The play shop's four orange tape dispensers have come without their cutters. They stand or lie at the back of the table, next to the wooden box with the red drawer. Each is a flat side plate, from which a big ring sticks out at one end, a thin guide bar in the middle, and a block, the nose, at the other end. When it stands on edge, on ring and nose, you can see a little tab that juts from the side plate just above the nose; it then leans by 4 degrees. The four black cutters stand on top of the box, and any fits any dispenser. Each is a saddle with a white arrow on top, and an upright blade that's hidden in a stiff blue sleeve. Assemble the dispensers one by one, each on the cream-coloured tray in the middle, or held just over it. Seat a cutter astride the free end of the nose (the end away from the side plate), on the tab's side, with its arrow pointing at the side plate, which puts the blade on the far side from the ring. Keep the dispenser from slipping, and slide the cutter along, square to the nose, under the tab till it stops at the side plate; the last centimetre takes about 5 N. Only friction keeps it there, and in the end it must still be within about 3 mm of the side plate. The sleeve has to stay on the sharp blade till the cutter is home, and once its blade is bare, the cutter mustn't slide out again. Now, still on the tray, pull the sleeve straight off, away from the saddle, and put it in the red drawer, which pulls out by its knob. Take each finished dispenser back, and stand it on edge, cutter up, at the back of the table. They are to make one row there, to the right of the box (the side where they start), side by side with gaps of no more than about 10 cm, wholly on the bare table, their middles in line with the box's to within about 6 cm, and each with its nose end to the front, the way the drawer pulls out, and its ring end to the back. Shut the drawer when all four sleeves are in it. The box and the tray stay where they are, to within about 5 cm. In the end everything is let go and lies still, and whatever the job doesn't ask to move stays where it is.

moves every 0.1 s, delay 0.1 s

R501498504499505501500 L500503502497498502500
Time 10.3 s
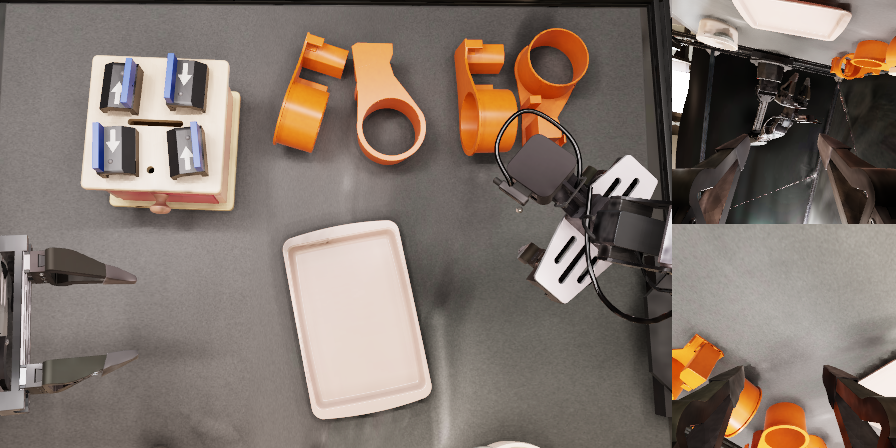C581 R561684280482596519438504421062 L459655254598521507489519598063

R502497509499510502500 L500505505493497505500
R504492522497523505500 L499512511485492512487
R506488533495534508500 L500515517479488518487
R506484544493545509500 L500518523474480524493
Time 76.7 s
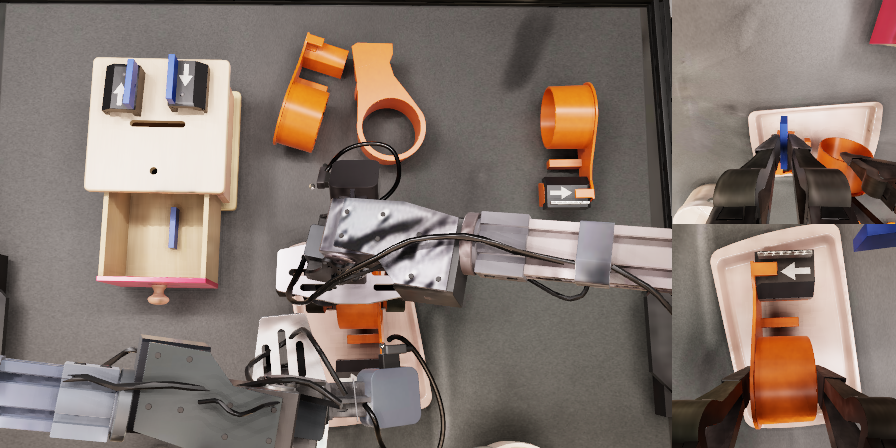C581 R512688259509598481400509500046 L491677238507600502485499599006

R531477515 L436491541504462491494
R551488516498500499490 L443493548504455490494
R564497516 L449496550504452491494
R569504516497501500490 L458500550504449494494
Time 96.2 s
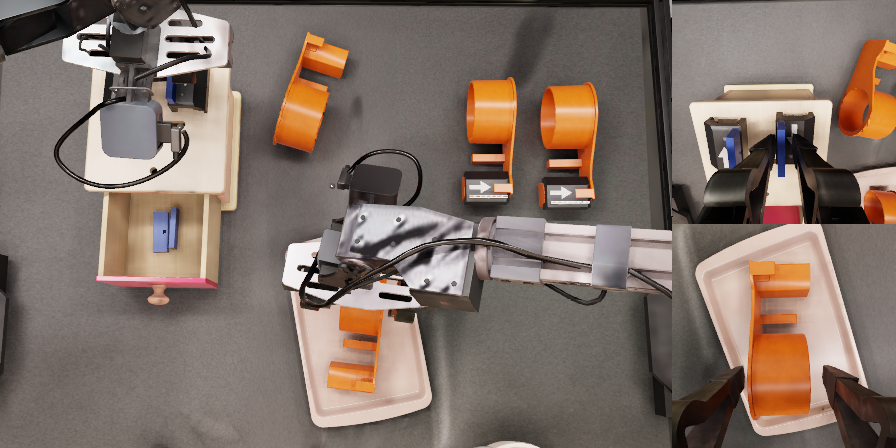C581 R512691258504598482401506514062 L461671319500600501600500498010

R505506497500498498460 L498508499498500502494
R505505497500498498460 L497507499498500502494
R505505497500498498460 L497508499498500502494
R504505497500498499460 L497503499
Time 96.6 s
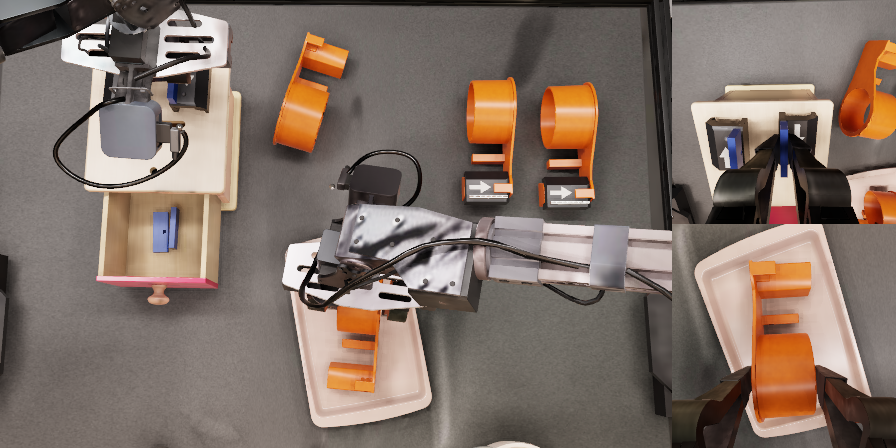C581 R512691258504598482401507514048 L461671319500600501600500498006

R503504497500498499460 L497499499
R503502497 L497486498
R502501497 L499473499
R502501497500499500490 L500464494500495500494
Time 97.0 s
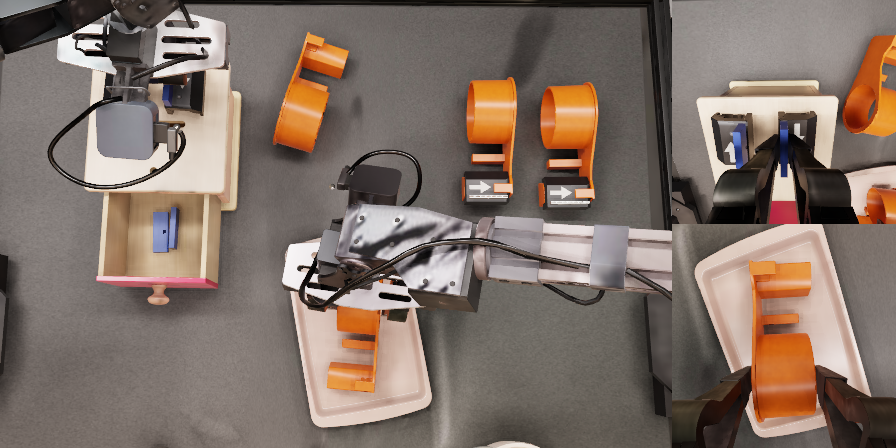C581 R512691258504598481401507514048 L460670318497600499600503498006

R501501497 L501461487502490499494
R501500497 L503469467503481497494
R502500497 L505479451503474496494
R502500497 L504492436502470495494
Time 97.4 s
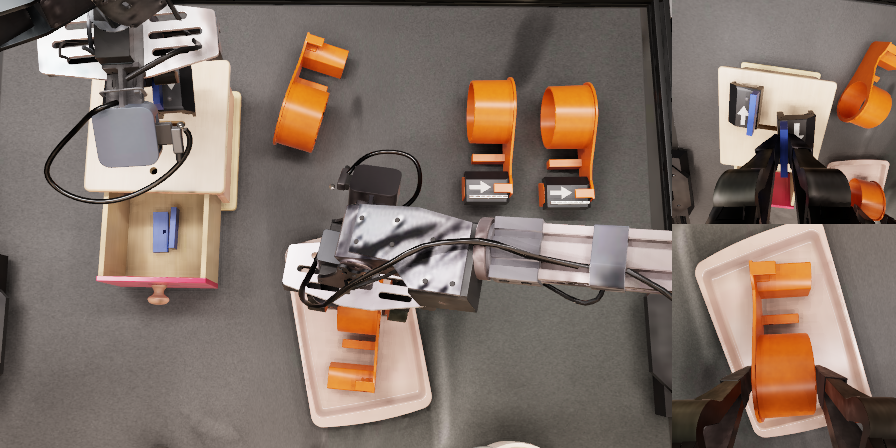C581 R512691258504598481401507514048 L459661311497600499598503517006

R502500497 L503500430502467494494
R502501497 L503504427501467493494
R502500497 L502506427500468493494
R502500497 L504509428498469493494
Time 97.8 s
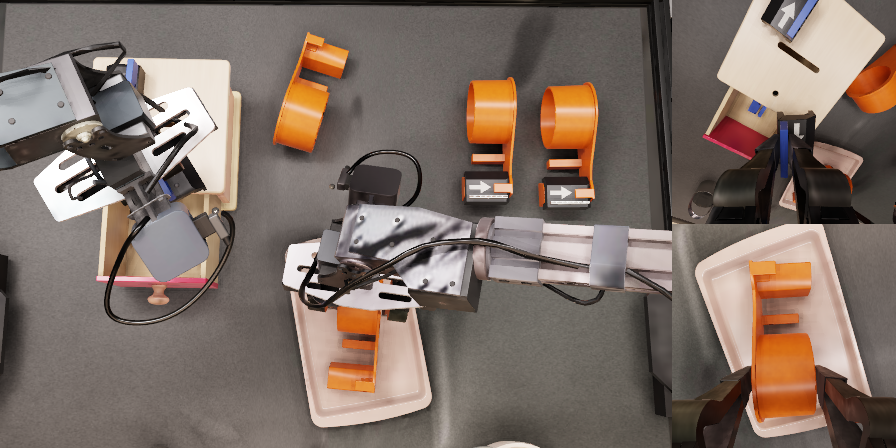C581 R512691257504598481401507514048 L460661286503600501581497558006

R502501498 L505512428497471494494
R502501498 L508515430496472495494
R502501497 L510517430496473496494
R502501498 L517519436496475497494
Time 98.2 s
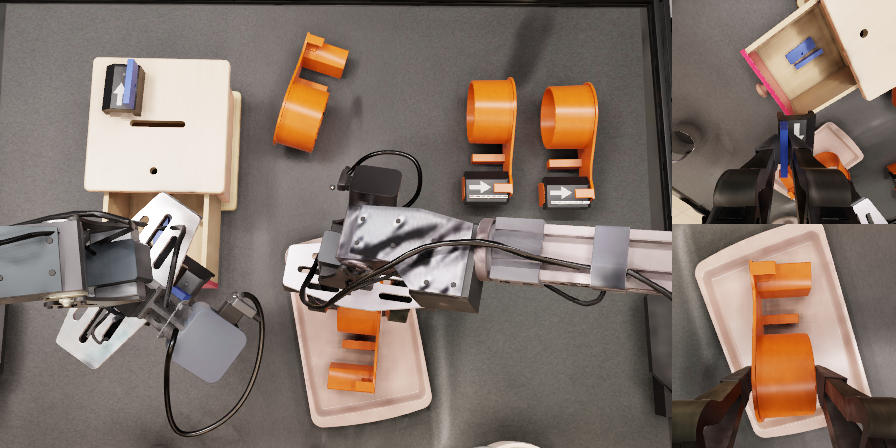C581 R512691257504598482401507514048 L463666260509600499551496586006

R502501498 L522522441496477499494
R502501498 L535525454497480501494
R501500498 L549524464499484502494
R501501498 L557524476500488501494
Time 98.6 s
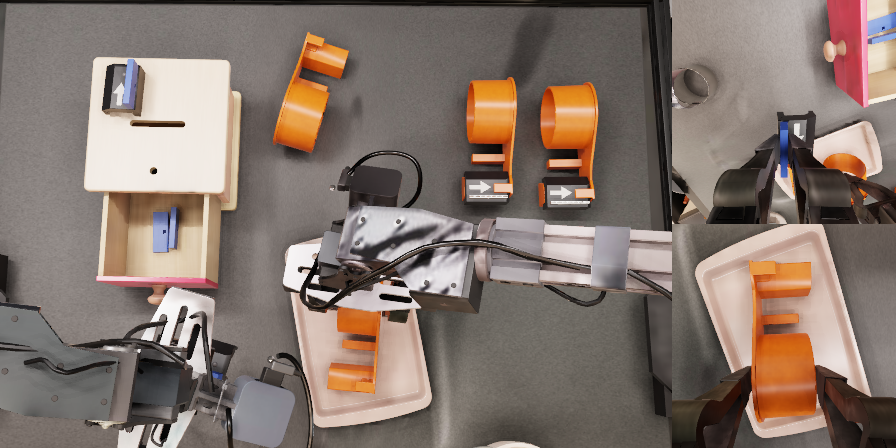C581 R512691257504598482401507514048 L471674241508600498524500597006

R501501499 L559525483500490500494
R501501499 L552523490500494499494
R501501499 L543522494500497498494
L532515496500498497494
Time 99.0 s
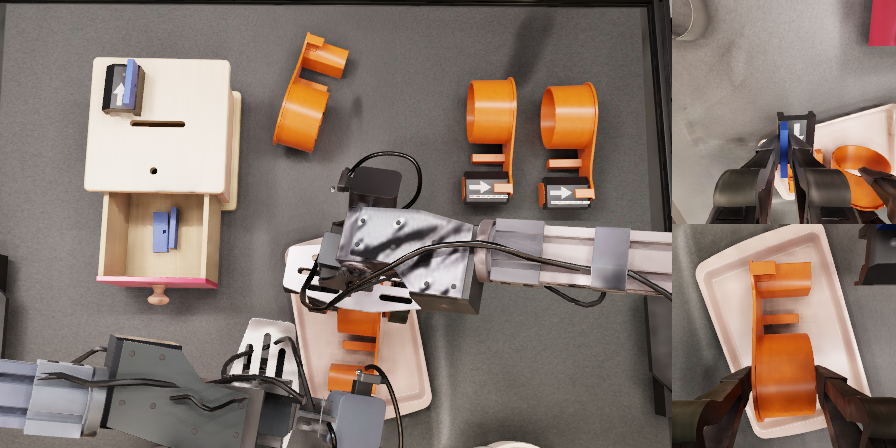C581 R512691257504598482401506514048 L488685236505600499513501599006

L524510498500499497494
L516503499
L511497499
L509495500
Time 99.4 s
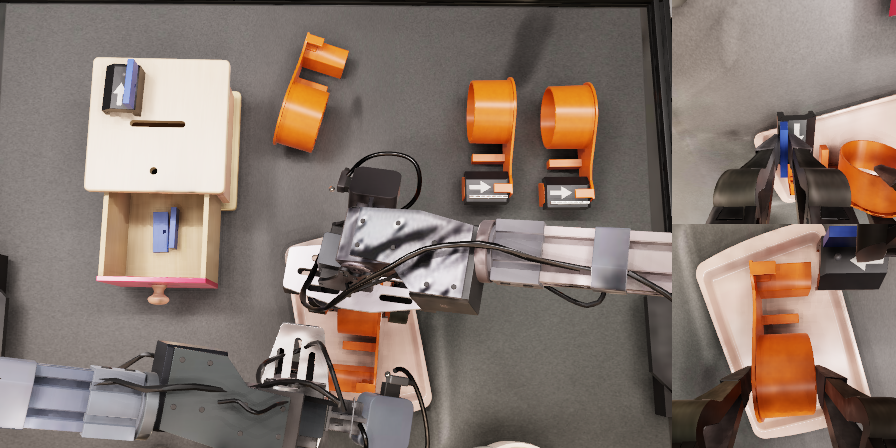C581 R512691257504598482401506514048 L493689235506600499512501599006

L508495500
L507495500
L507495500
L507496500
L507494500
L507495500
L507495500
L507495500
L507495500
L507495500
L505496500
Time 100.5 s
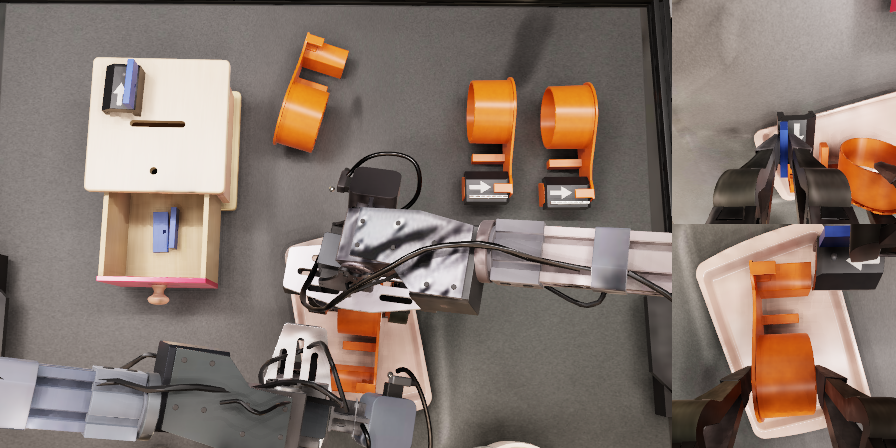C581 R512691257504598482401506514048 L494689235506600499512500599006

L503498500
L503498500
L503498500
L503498500
L503498500
L502498500
L501498501
L501498500
L501498500
L502498500
L502498500
L502499500
L504499500
L506500499499498499494
L508501499499497499494
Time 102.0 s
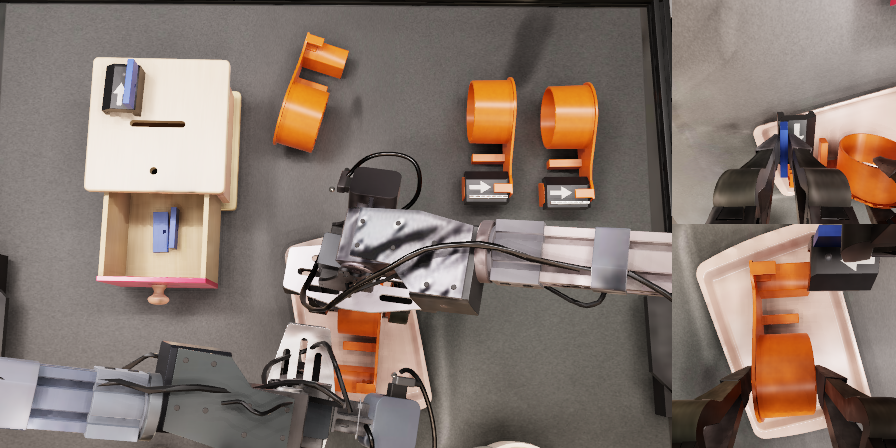C581 R512691257504598482401507513048 L495689235507600499512500599006

L506500499
L506501499
L508502499499498499494
L507502500
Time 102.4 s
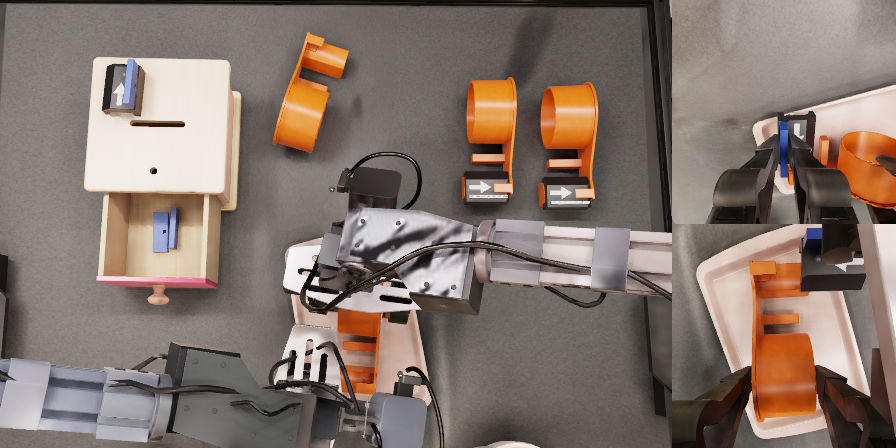C581 R512691257504598482401507513048 L497690234508600499510501599006

L506503499
L506504499
L505504500500498499494
L504505500
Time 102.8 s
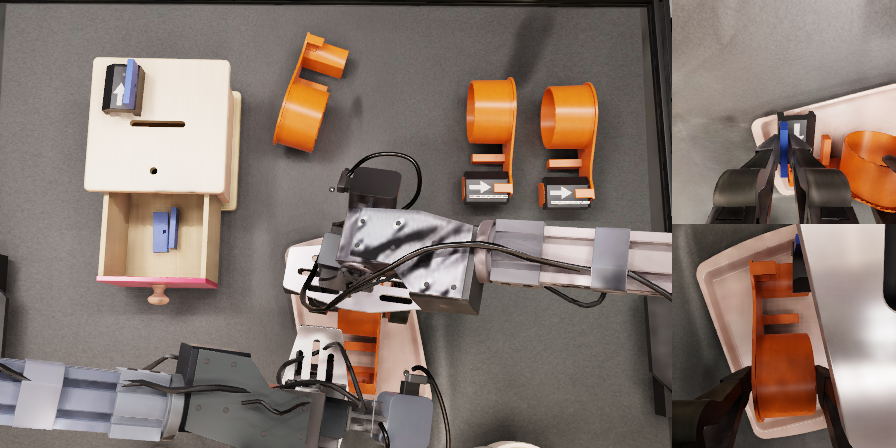C581 R512691257504598482401507513048 L499691234508600498509501600006

L504505500
L503504500
L502505500
L502505501
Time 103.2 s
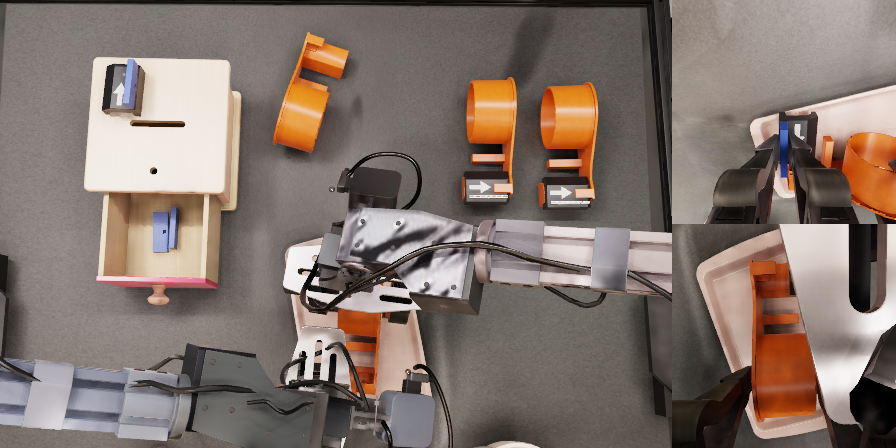C581 R512691257504598482401507513048 L500693234509600498508501600006

L502507501
L501508501
L500500500
L500500500
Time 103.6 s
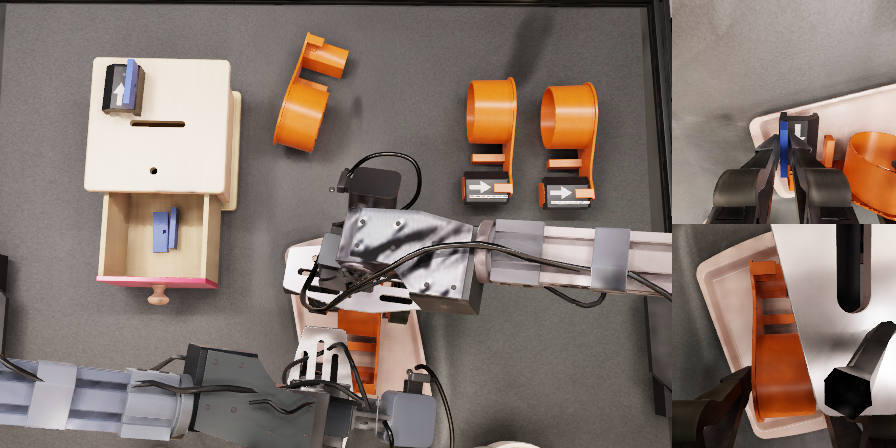C581 R512691257504598482401507513048 L500694234509600498508501600006

hold
hold
L501501500
L502500500
L505500501
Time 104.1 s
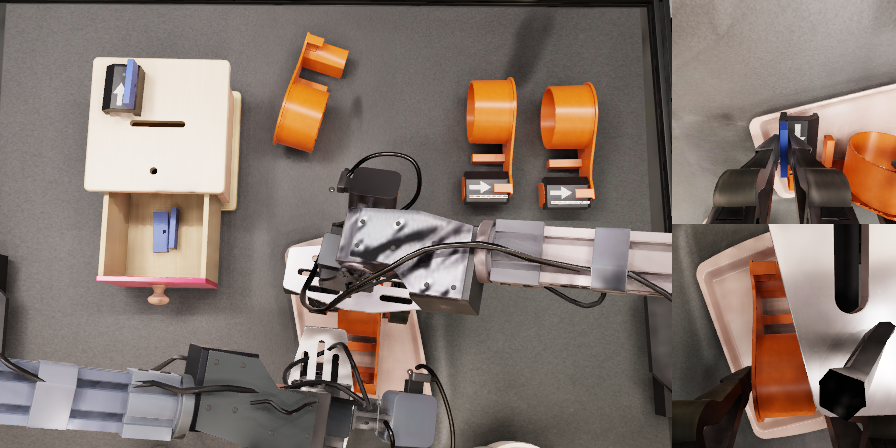C581 R512691257504598482401507513048 L500694234509600498507501600006

L507499501
L509499502500500499494
L510499502
L512498502500500498494
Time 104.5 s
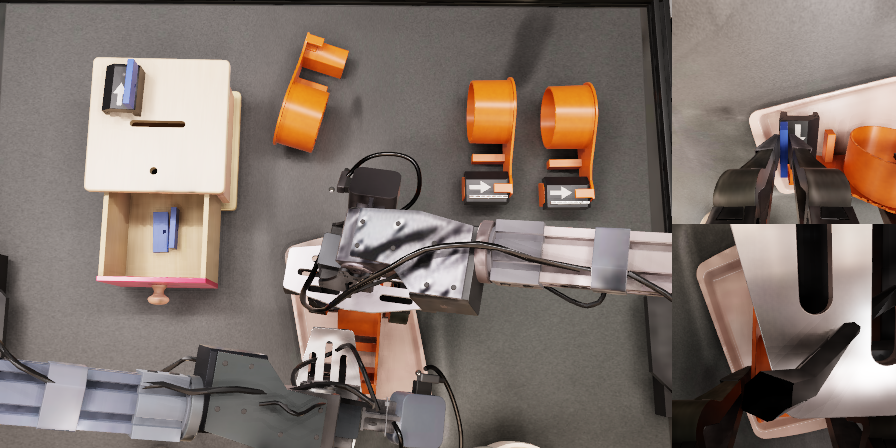C581 R512691257504598482401507513048 L503694234509600498507501600006

R499500500500502500490 L512498501
L509498502
R498500500500503500490 L508498502500501498494
R497500500500504500490 L511498502
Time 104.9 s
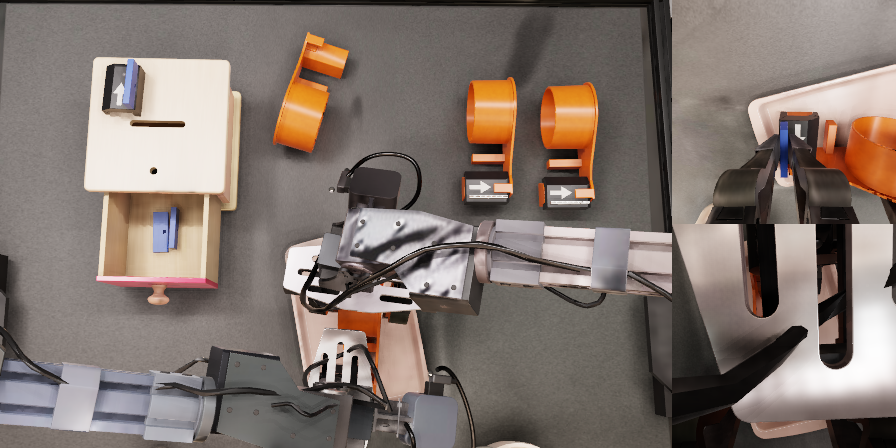C581 R512691257504598482401507513048 L505693233510599498507501600006

R498500500500504500490 L510498502
R497500500500504500490 L510498502499500498494
R496500501500505500490 L512498502
R495500501500505500490 L512498502500500497494
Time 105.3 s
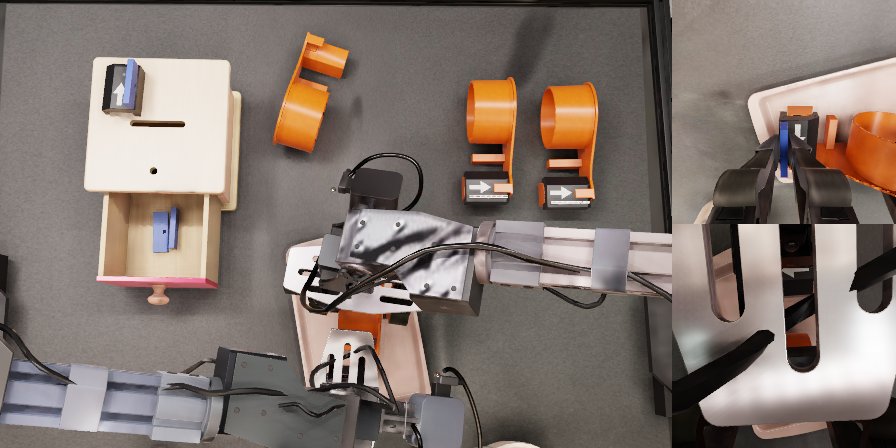C581 R512691257505598482401507514048 L507693233510599498508502600006

R493500502500507501490 L514498502500500496494
R491500502500508501490 L517497501500500495494
R491500503500508501490 L517497502500500495494
R500500500500500500490 L500500500500500500494
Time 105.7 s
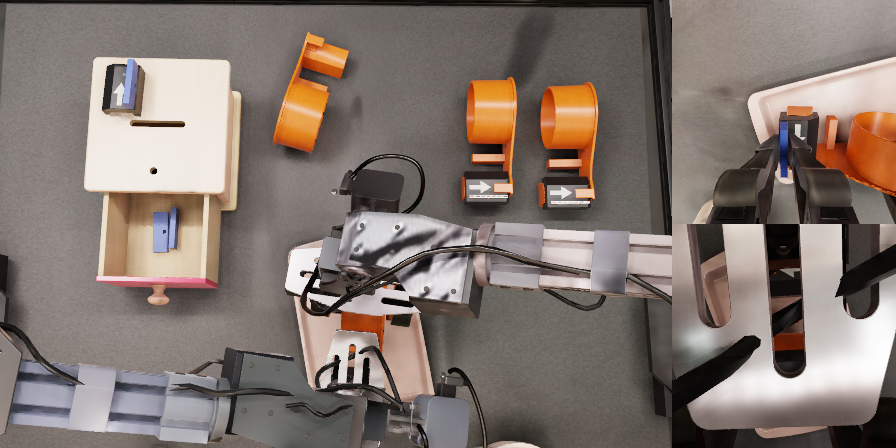C581 R513691256506598482401509514048 L508693233510599497507502600006

R500500500 L500500500
L502499500
hold
L501499500
L502497500
L503494500
L504489500
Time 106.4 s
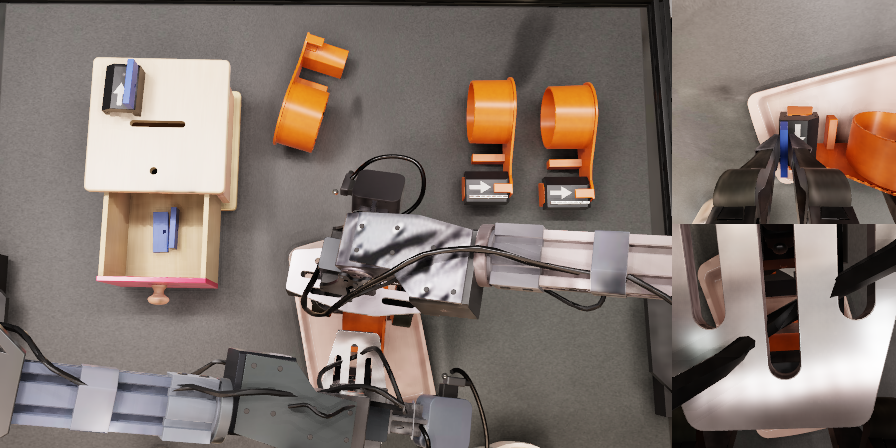C581 R514691256507598482401509514048 L508693233509600498507502600006

L504484500
L504480499
L503474499
L502470500
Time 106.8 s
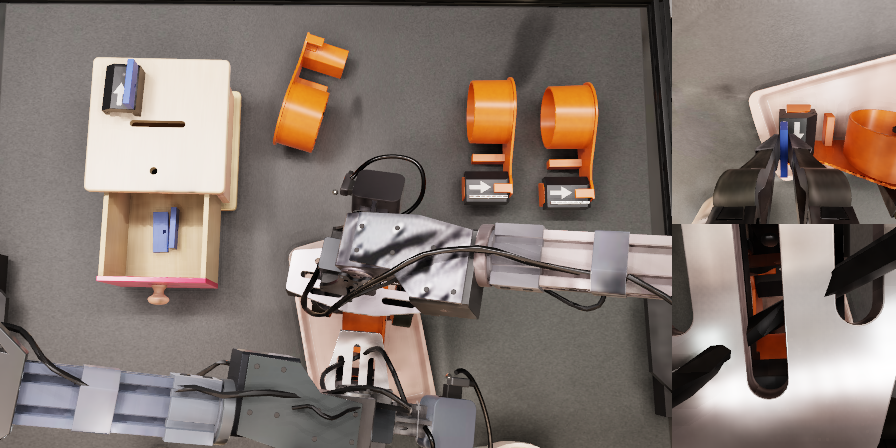C581 R514691256507598482401509514048 L508691233508600498507502600006

L491467500500501498494
L482465499500501499494
R499496501 L463468501500500501494
R498492502 L449473501501499503494
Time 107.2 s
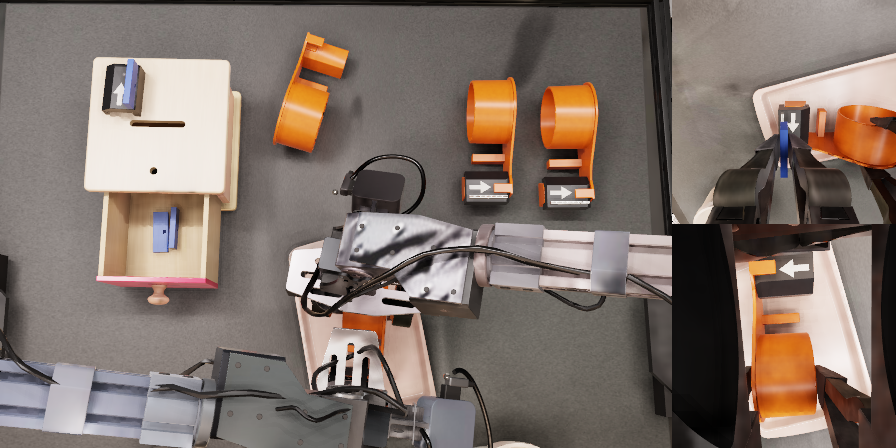C581 R514691256507598482401509514048 L505683234508600498507501600006

R501482506 L441478510502489501494
R503472510 L438482519503481499494
R511468522500498502490 L440486532503470494494
R519468532501496504490 L443489542504462491494
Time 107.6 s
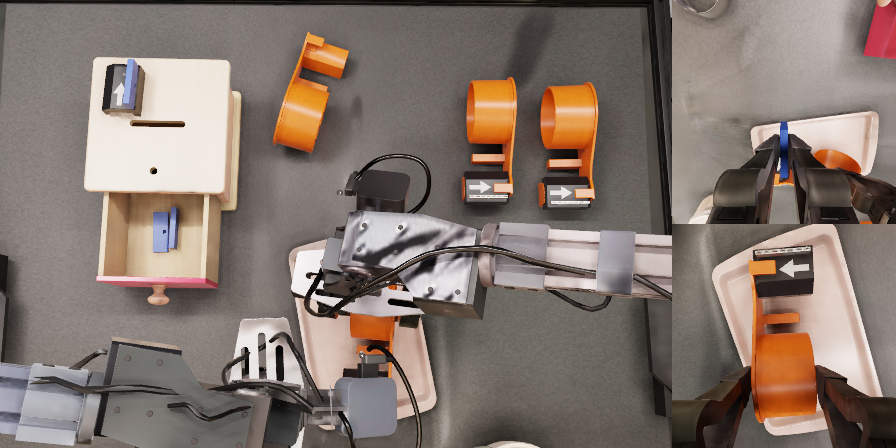C581 R516688256510598481401512512048 L486676237507600502490499599006

R527477547501497505490 L448493549504455490494
R532487555501498504490 L452495550504453491494
R524493563500500503490 L459498548504451493494
R515496568501501503490 L465500546504450495494
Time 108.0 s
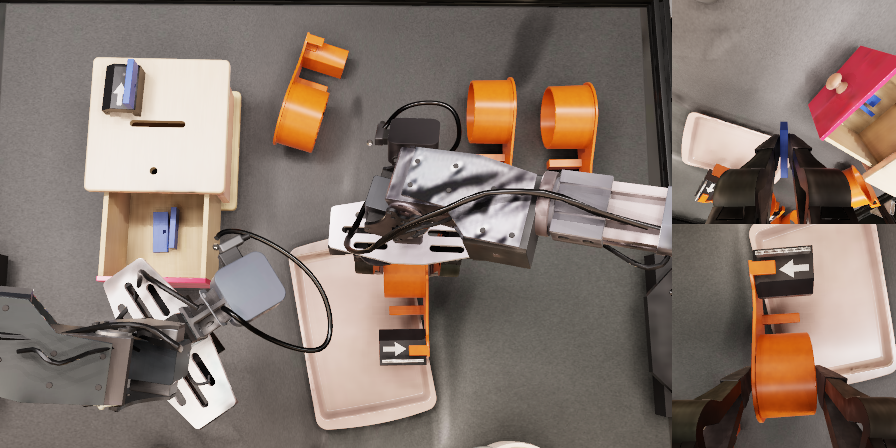C581 R525683270508598482401509505048 L469672252515598512436500577006

R507499570501502502490 L471503545504450497494
R501500570501502502490 L473504543504451498494
R498503566501502502490 L477510537504461500494
R498506564501502502490 L480515531504469501494
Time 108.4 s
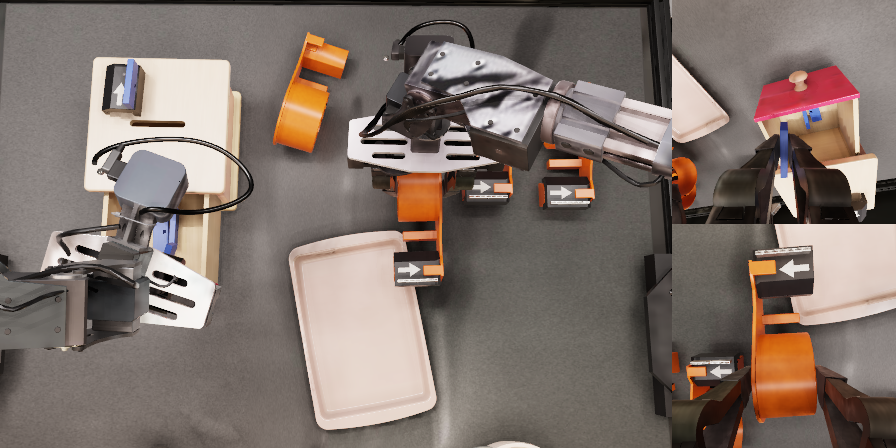C581 R528685292508598481400509504048 L461672267509597524403503524006

R498507556502502502490 L485525523503482502494
R499508550502502502490 L488533517502491503494
R499507537502502502490 L491540513501497503494
R499506528502502502490 L492543511500499504494
